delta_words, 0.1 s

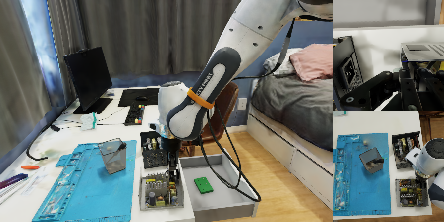R 7 500 568, -1 100 -1, 7 -1 -100, 4. Camera 535, -1 40 92, 100 2 0

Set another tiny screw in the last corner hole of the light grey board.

R right 2 tipaway 0 close 4
